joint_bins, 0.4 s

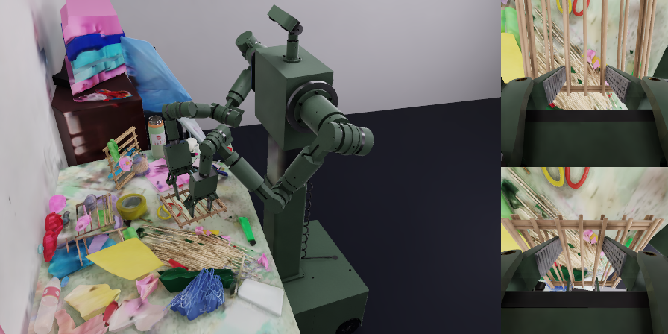R joints 146 -122 62 54 24 -105 -51, 480 -11 158, -5 31 -95, -98 -18 0, 62. L joints -110 -112 131 -103 -7 118 30, 456 111 161, 6 -26 -96, -98 -19 -1, 62. Torso joints 221. Base. Head 0 52. Camera 745 1442 1288, -29 -77 -56, -94 35 0

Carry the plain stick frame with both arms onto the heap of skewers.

124 132 112 127 136 140 149 151 120 138 122 139 112 119 143 149 128 128 128 128 128 128
